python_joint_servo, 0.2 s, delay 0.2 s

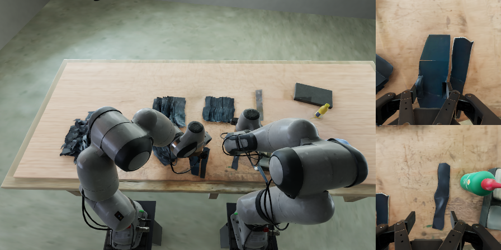R joints 15 -12 -9 -166 -6 156 19, 355 -262 100, 4 -1 -100, -13 -99 0, 70. L joints -39 15 -7 -145 4 159 -44, 312 -29 37, 0 -1 -100, -11 -99 1, 58. Camera -174 -15 1178, 53 2 -85, 2 -100 -1
right.servo_j([0.261, -0.205, -0.155, -2.890, -0.110, 2.724, 0.324])
right.gripper.move(0.070)
left.servo_j([-0.689, 0.253, -0.120, -2.533, 0.064, 2.780, -0.760])
left.gripper.move(0.058)

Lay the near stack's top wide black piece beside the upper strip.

left.servo_j([-0.699, 0.275, -0.111, -2.520, 0.085, 2.784, -0.773])
left.gripper.move(0.018)
